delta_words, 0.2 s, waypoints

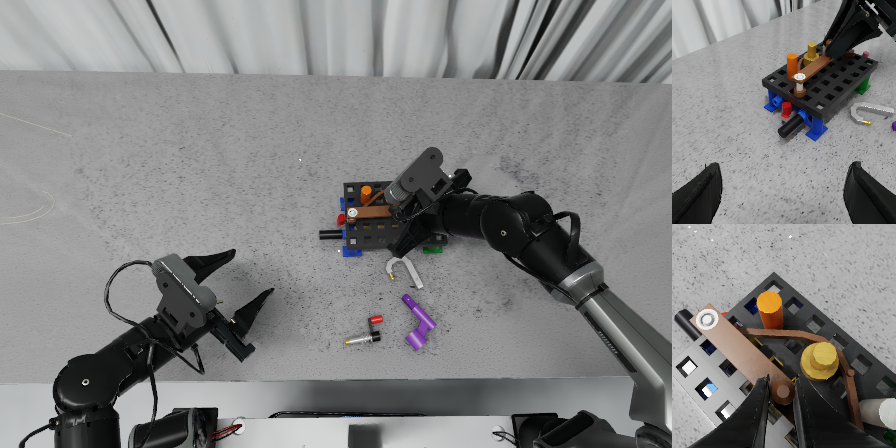R 104 629 279, -48 76 43, 66 0 75, 12. L -122 580 154, 63 37 68, 72 5 -70, 69. Camera 740, 0 93 37, 100 0 0

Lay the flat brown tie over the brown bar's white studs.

R down 27 near 2 tipaway 0 close 12 L right 0 tipnear 1 open 1
